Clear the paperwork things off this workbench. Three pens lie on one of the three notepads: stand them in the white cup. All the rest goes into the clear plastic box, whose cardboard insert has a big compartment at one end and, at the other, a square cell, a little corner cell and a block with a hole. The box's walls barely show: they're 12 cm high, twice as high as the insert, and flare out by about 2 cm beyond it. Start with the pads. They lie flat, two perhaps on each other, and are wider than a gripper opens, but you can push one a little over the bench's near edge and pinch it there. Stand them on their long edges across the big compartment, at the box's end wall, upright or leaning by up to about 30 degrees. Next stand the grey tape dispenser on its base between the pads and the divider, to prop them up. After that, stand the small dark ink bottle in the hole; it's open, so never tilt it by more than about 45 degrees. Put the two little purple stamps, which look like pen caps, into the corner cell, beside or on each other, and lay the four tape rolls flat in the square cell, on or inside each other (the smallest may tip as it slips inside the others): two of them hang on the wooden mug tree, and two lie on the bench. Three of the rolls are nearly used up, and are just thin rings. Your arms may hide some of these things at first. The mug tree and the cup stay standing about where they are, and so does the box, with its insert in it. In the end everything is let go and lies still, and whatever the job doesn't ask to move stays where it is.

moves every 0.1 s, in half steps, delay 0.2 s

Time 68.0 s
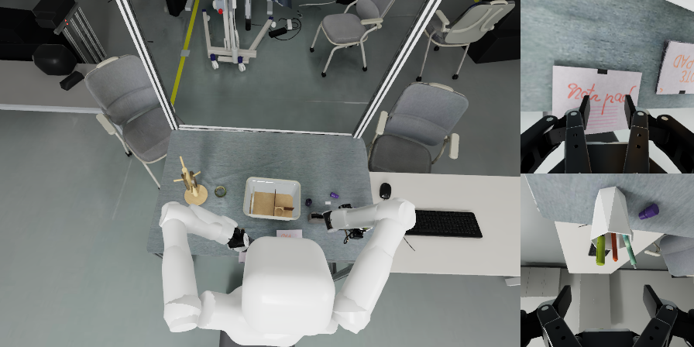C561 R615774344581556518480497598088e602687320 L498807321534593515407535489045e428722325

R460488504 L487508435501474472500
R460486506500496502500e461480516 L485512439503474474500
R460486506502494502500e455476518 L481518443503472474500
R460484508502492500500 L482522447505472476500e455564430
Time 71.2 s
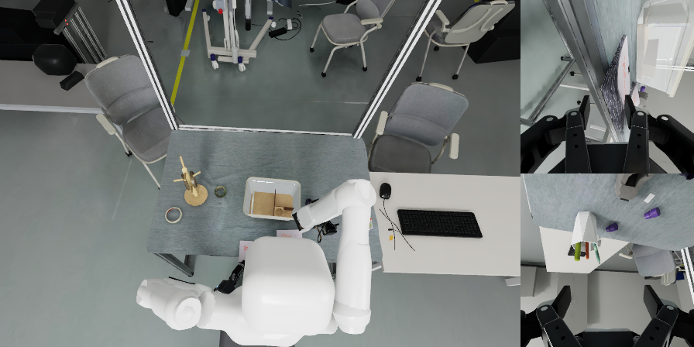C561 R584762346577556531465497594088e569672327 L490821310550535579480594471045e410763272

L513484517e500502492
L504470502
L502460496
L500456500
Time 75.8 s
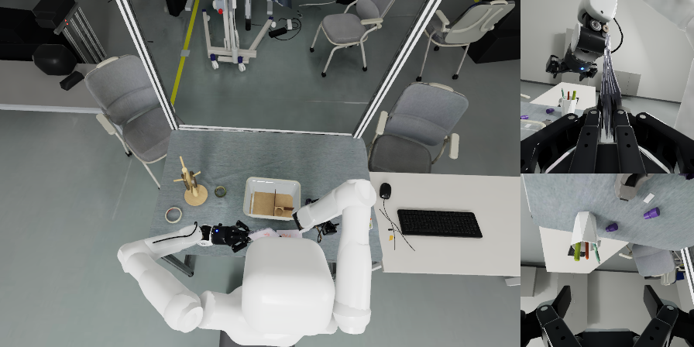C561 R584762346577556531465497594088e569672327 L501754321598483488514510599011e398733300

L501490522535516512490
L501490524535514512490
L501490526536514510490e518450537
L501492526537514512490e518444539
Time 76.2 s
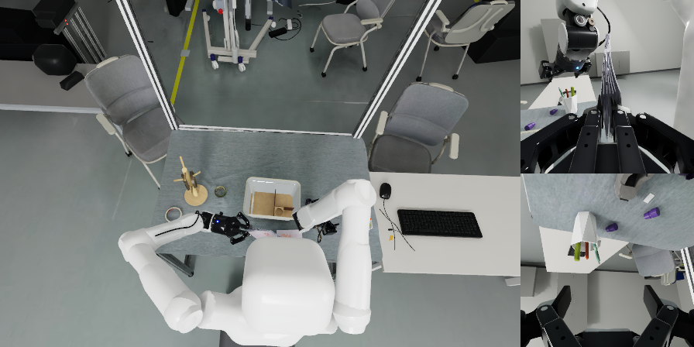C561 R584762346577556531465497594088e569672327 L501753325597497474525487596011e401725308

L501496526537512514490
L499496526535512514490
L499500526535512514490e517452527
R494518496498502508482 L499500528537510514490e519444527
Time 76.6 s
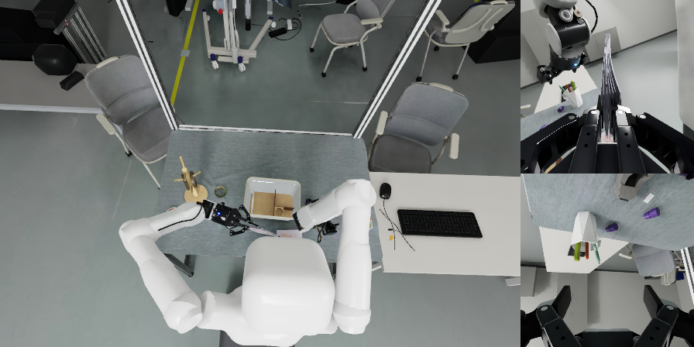C561 R584762346577556531465497594088e570673327 L500753330593517466537465586011e404715314

R488536493495504516482 L499502530537510516490
R486544491493506520487 L499502532535508516490
R486544493493508520500 L501504530535508516490
R486544493495508520500 L499506530535508516490e521450517
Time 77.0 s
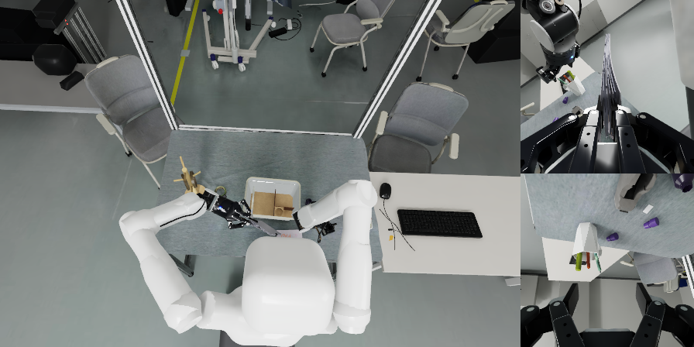C561 R582768345572564527468496595071e572675328 L499754336588533467546451574011e406707317

R486544491495508520500 L499506532535508516490e523446517
R486544491493506520500 L498506534537508518490
R486542491493506520500 L500504534537506518490
R486542491493508520500e536530498 L499506532535506518490
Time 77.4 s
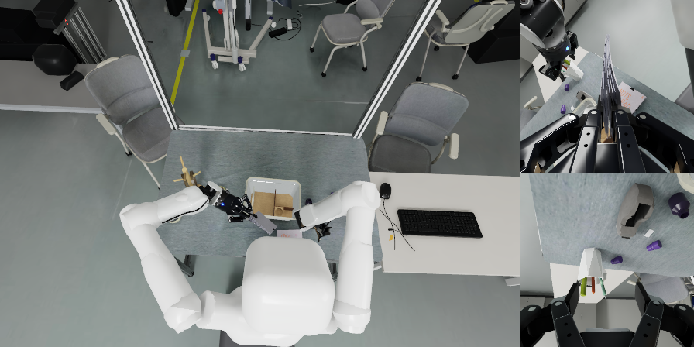C561 R578777344562575521473495596071e576679328 L498756342581552473557441557011e410700320

R486544491493508520500e536532498 L501506530533508519490
R487546489493508522500 L501508532533506521490e529456511
R485544489493508522500 L501508532533506521490e531452511
R485542489493508520500 L500504534533506523490
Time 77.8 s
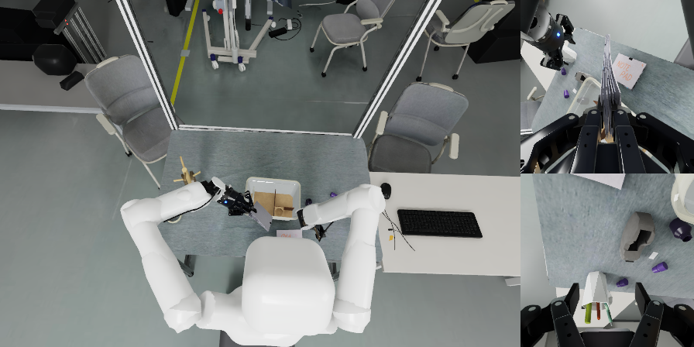C561 R575787342549586514480496598070e583685328 L498759350570570487569438537011e414693321

R485542489493508520500 L500506536533506523490
R485544489493508520500 L502506534533508523490
R485544489495508520500 L502506534531506523490
R485542487495508520500 L502504534531506523490e544458508
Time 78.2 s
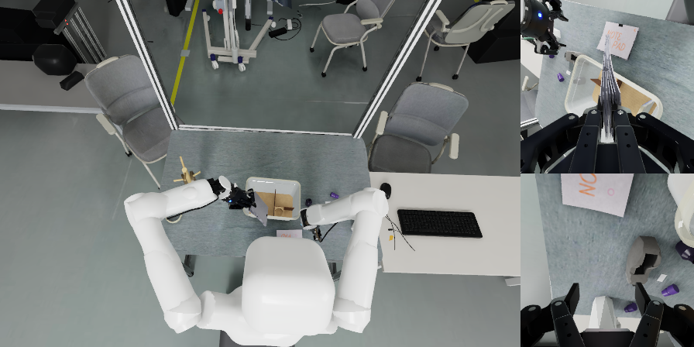C561 R571796340536593507486498599070e587691327 L497761358557582503580443520011e420686323

R485542487495508522500 L502504536531508525490e550452508
R483542487495508522500 L502500538531508527490
R485542485493508520500 L500500540531508527490
R485538485495506518500 L500498536527508523490
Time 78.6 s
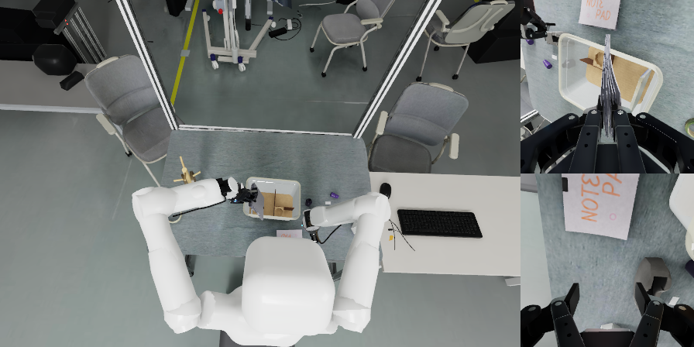C561 R568803339522597503491499600070e591696326 L496761364544588517589454507011e427680324

R489532486497506516500e523532487 L501496530521506521490e556462502
R491526488497506514500e522528489 L501496526517504517490e558460499
R496516492498504508500 L505494518513504511490
R496512494498502506500 L503496514510504508490
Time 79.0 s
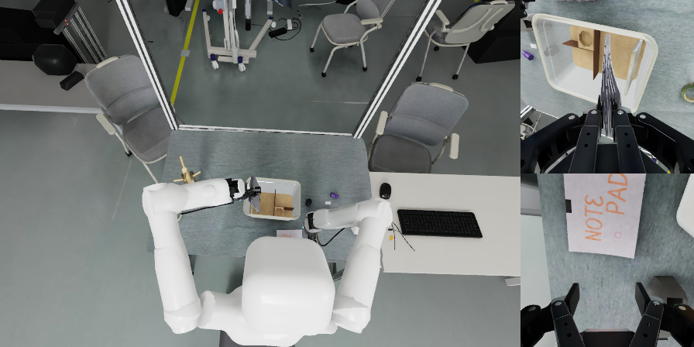C561 R565810336510600500495501600070e595702324 L496761370531590530595468496011e435675325

R494512496498502506500 L501498514510504508490
R496514494498502506500 L501496516510502510490e538478496
R494514494498502508500 L501496516508502510490e546474494
R494514494498504508500 L503494516511504512490
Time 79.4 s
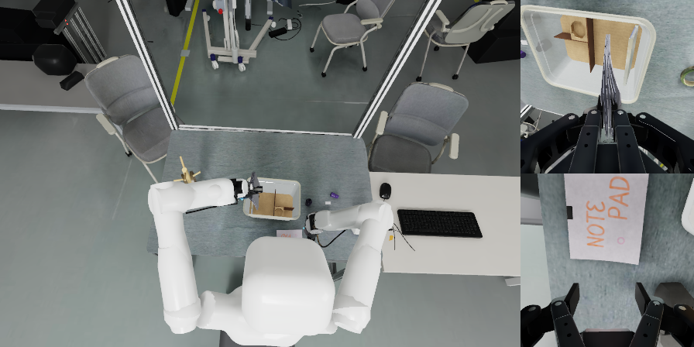C561 R564812335506600499497501600070e596704323 L496762372528590535596473493011e440672325

R496514494498502506500 L501496516510504510490
R498508496 L502496510506502506490
R500502496 L500496506e512492497
hold
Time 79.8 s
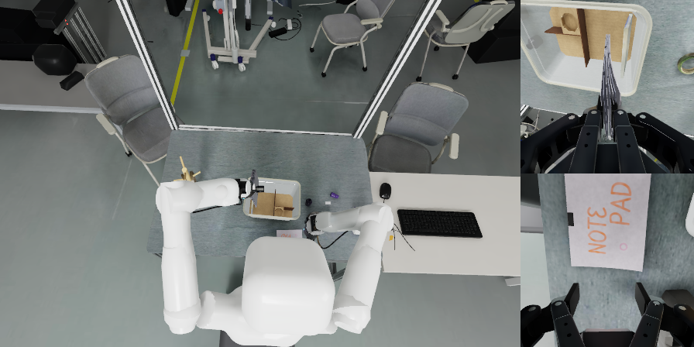C561 R563815335501600498498502600070e597706323 L496761375523589539597479490011e446670324

L502498502
hold
hold
hold
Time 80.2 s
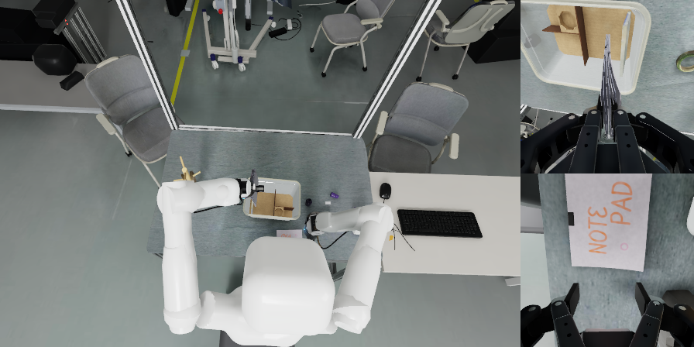C561 R563815335501600498498502600070e597706322 L496761375523589539597480490011e447670325

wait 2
L498526502
L494554502
L490574496
L490574494
L492570494
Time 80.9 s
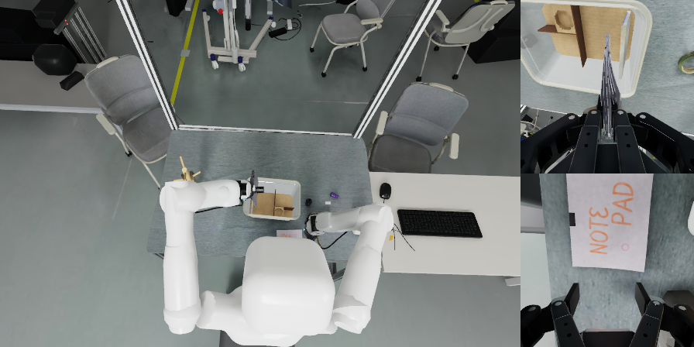C561 R563815334501600498498502600070e597706322 L496768376523588541597479490011e447674326

L492570494
L494560496
L494552494
L498542496
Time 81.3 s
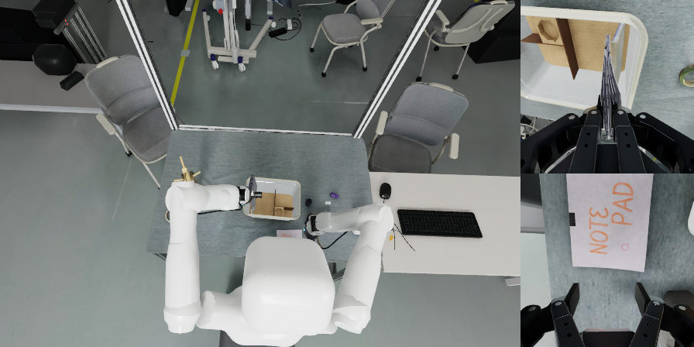C561 R563815334501600498498502600070e597706322 L494782376523589540597479490011e448684329

L498538496
L498534496
L498530496
L502518496498500500514
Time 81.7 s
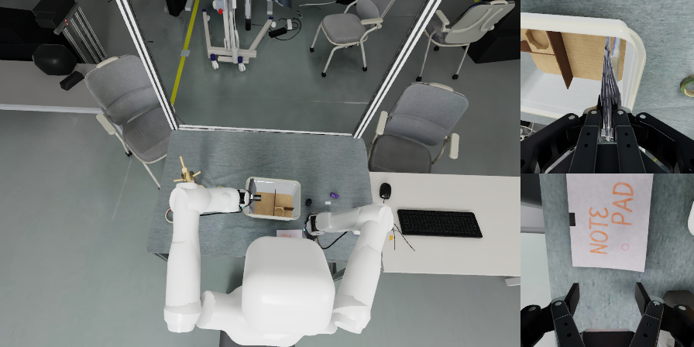C561 R563815334501600498498502600070e597706322 L494788376523589540597479490011e449689330

L506508496498500500507
L506504498500500500505
L504504496
L496478496
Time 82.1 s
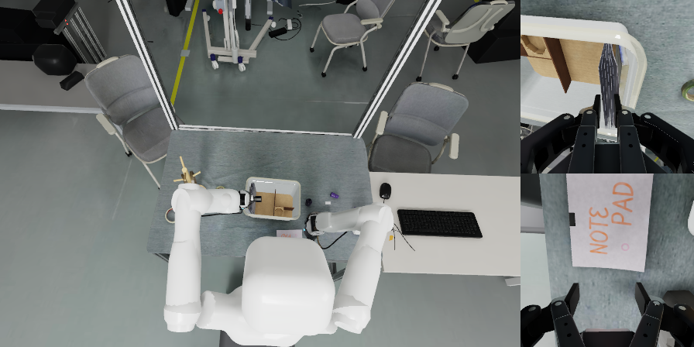C561 R563815334501600498498502600070e597706322 L495789376523589540597479490018e449689331

L490450496
L478430503
L472428503
L454434500
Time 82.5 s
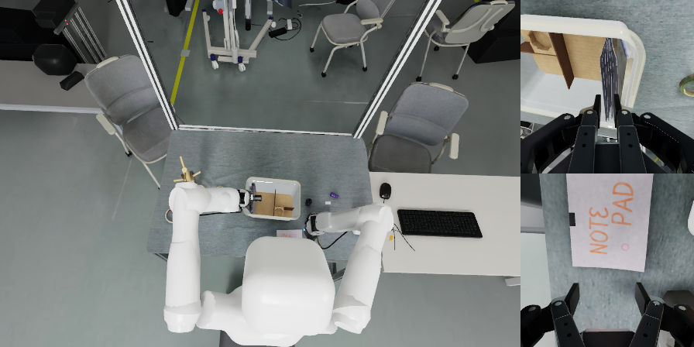C561 R563815334501600498498502600070e597706322 L493781375523589540597479489018e447684329

L436442497
L454468498
L484488501
hold
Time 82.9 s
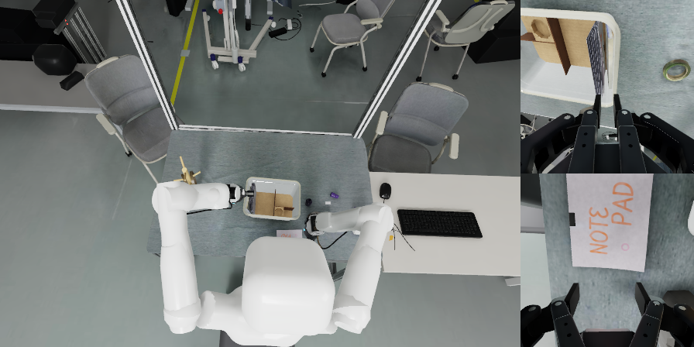C561 R563815334501600498498502600070e597706322 L484771375523589540597480490018e440675326

hold
hold
hold
hold
hold
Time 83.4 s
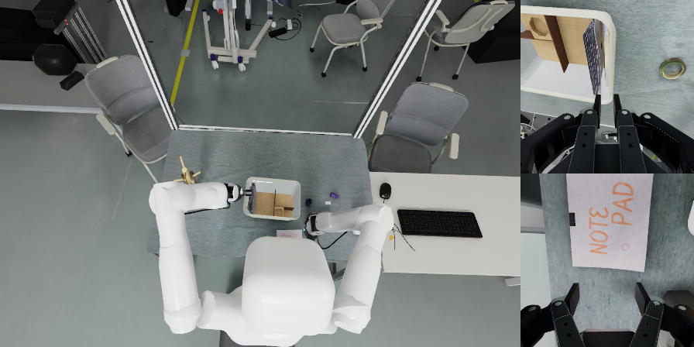C561 R563815334501600498498502600070e596707322 L484771375523589540597480490018e438675326

R500518504500500500494 L507514476501500486526
R498536508500500500494 L516528451505500470526
R496542502 L513542435502498464517
R498538498 L511542435502496466500
R498526498 L509540434501496468500
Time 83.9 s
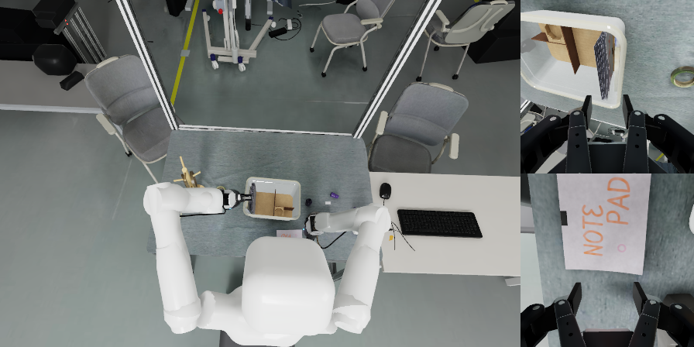C561 R563820336501600499498501600065e595710323 L487774368538582543592463488043e432679326

R500516496 L507540432501496468500
R500508498 L501540432499494470500
R500504498 L497542430497494472500
R492504498 L497540430497494474500e453576486
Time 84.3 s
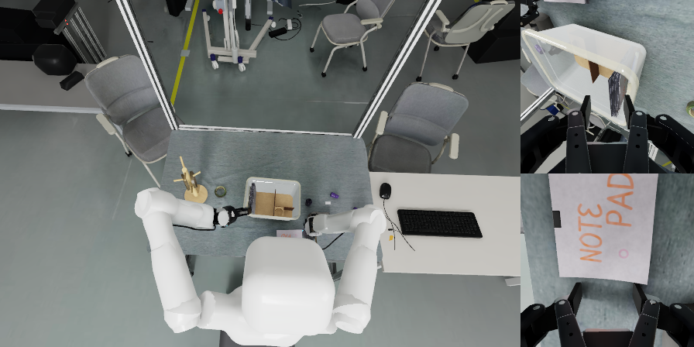C561 R563823336501600498498502600065e593713323 L489781355555569547581443489043e422691325

R486504499 L495540428495494476500e457578482
R480504497 L495538430493492476500
R474502495 L495538430493490478500
R500500500500500500500 L500500500500500500500
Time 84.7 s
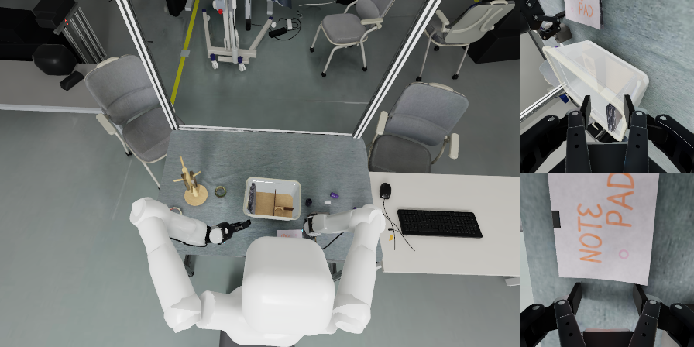C561 R563823336502600498498502600066e593713323 L489787342565558548570429492043e415703323

R500500500 L500500500500500500500
R504500502 L504490506506498494500
R496500502 L497512484
L498504498
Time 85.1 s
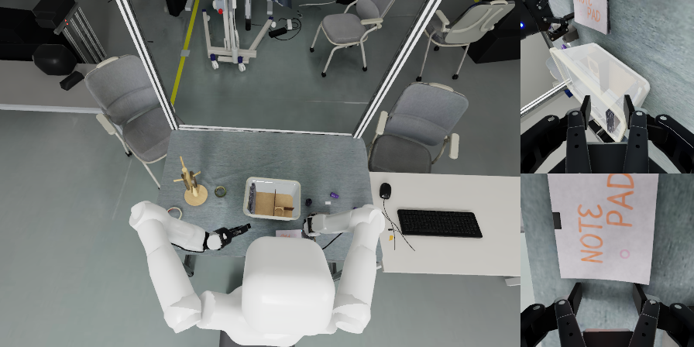C561 R562823336502600498498502600065e593713323 L489788339567556549567426493043e413707322

L500504498
hold
hold
hold
hold
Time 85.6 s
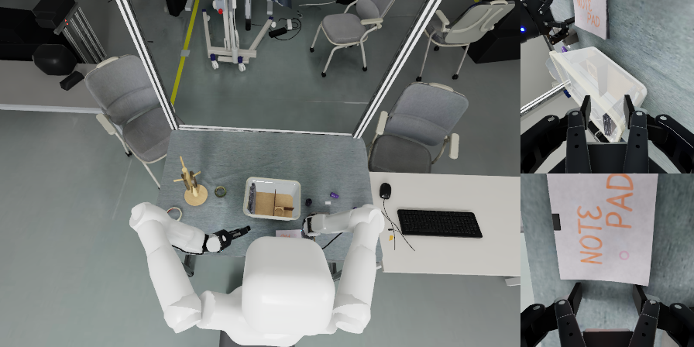C561 R562823336502600498498502600065e592713323 L489789339567556549567426494043e413710321

R494500500 L499512486500494494500
R488500501500498502500 L501522470499490488500
R484500499 L500532458497488484500
R484500497 L500532460497488484500
R482500493 L500532460495488484500
R479502489 L500530460497488484500
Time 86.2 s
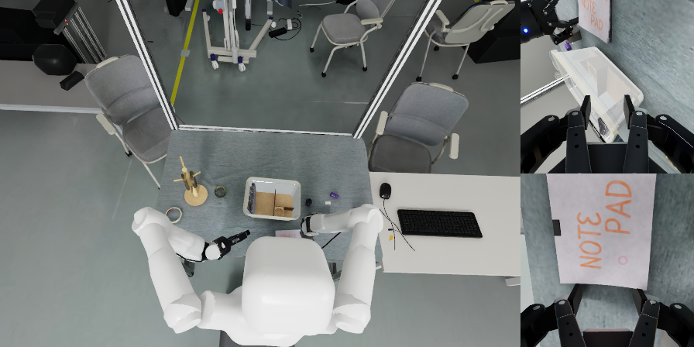C561 R559823336502600499497501600065e591714324 L488794332568548556558418500043e412720318

R475502485 L500532458497488484500
R471502485 L500532456495488484500
R469502483 L500530458495486484500
R469502483500502502500 L500530458495486484500
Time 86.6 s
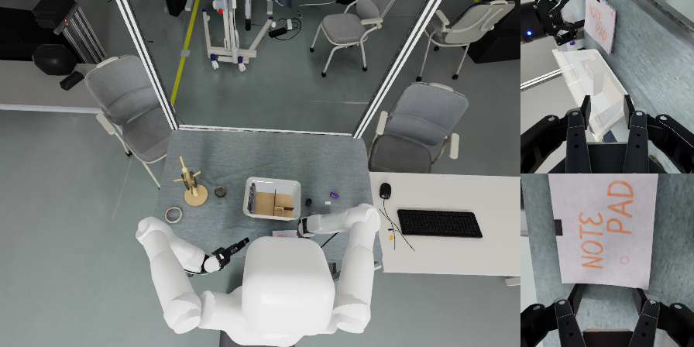C561 R554823334502600499497501600065e589715324 L488800325567541562548412505043e412732313

R469502481 L500532458495488486500
R469502481 L498532458495486486500
R469502481 L498532460493486486500e500556454
R469502481498502500500 L500532460493486486500e502554452
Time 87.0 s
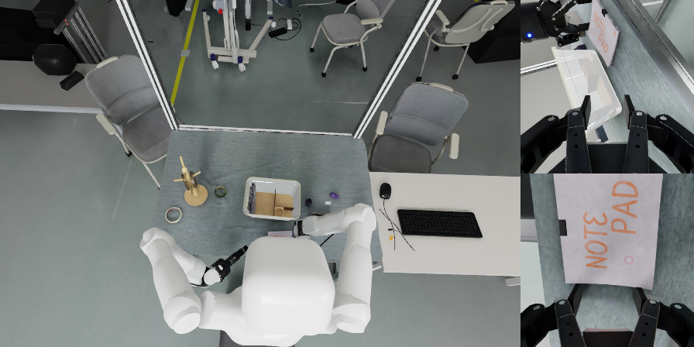C561 R549823332501600499498501600065e586716325 L487805318565535567539408511043e413742307

R469502481 L496534464493482488500
R467500483 L496538466493482488500
R479500487e498512496 L501524478496490492500
R481502489e500514496 L501522482496490496500
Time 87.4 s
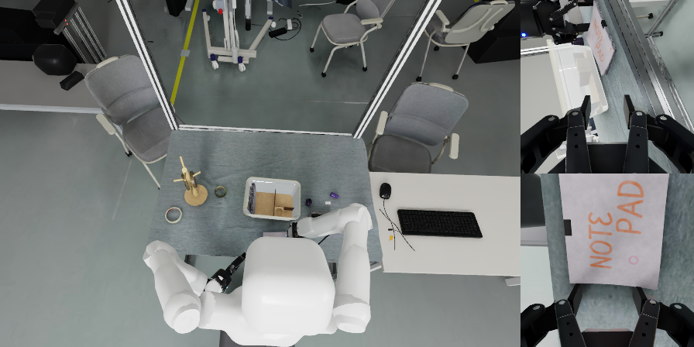C561 R543823330501600499500501600065e583718325 L487811311560532573529406518043e414751299

R483504487498502500500 L499522486496486494500
R481502489 L501524482494488494500
R490502492 L502514490496494496500
R492502492 L502512494498494498500
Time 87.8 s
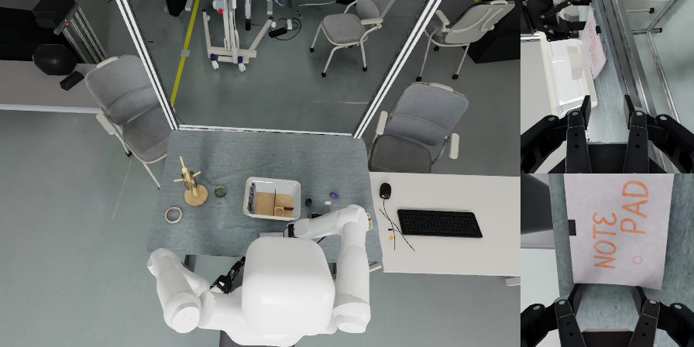C561 R539823328501600499500501600065e582719325 L486816308555533577524406523043e416756295

R492502492 L502514496498494498500
R490500490500502502500 L502514492496494498500
R490500490 L500514494498492498500
R490502490 L502514494498492498500e501514476
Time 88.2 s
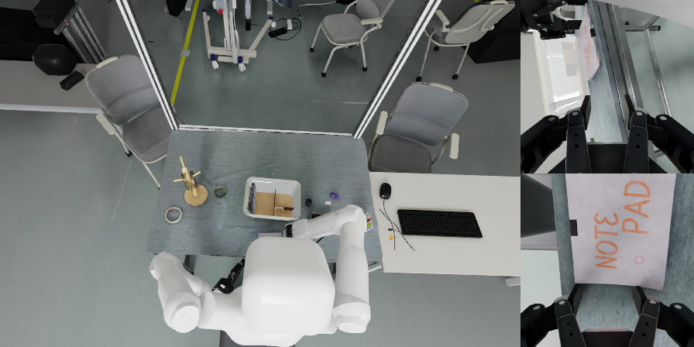C561 R538823328501600499501501600065e581720325 L486819307552534578522406526043e418759292

R490502492 L502514494498494498500e501514476
R494502494 L498508494
R498500496
hold
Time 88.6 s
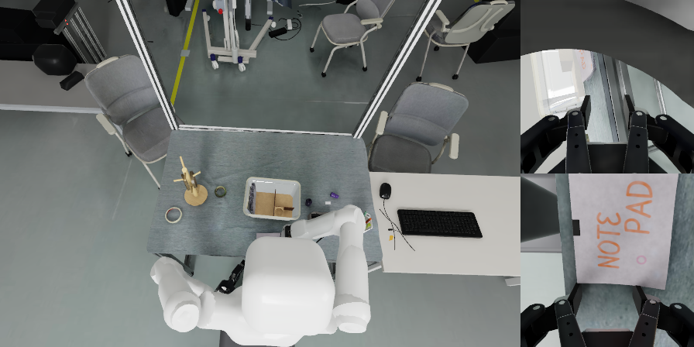C561 R536823327500600499501501600065e580720325 L486821306549534580520406528043e418761289

hold
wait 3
R492502502500496500489
R486502507500492500489
R480500511500486500492
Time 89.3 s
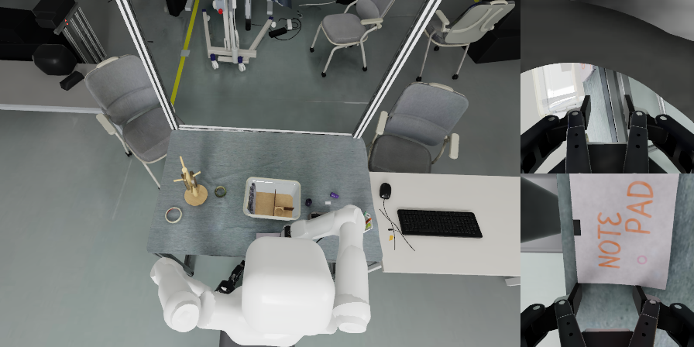C561 R535823326500600499500501600062e580720325 L486821306549534580520406528043e418761288

R500500500500500500500
R500500500500500500500
R508502500
R508500500
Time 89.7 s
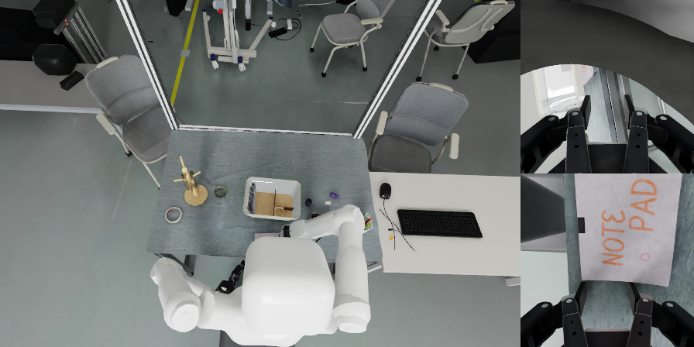C561 R535822326501600497498503600054e579720325 L486821306549534580520406528043e418761288

R508500500
R502500504
hold
R502500504
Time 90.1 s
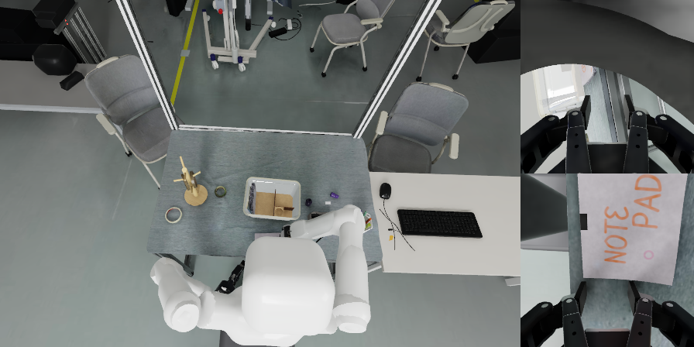C561 R536823325501600497498503600054e579720325 L486821306549534580520406528043e418761288

R501500516
R497498530504498500500
R487498527504494500500
R479500513502490500500
R474500507500488500500
R474500507500486500500
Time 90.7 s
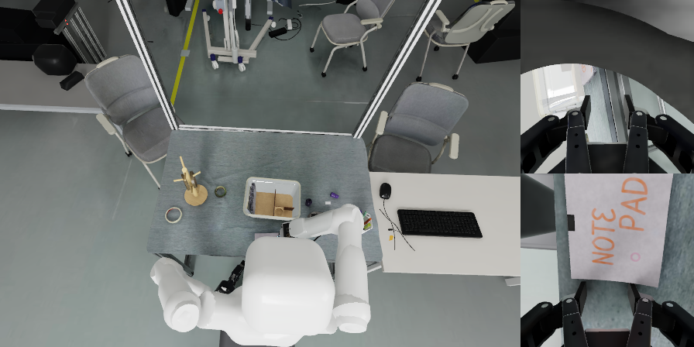C561 R534823329501600499494502600054e577720326 L486821306549534580520406528043e418761288

R470498509502484500500
R468498507502482500500
R468500503500482500500
R468500503500484500500e480512499
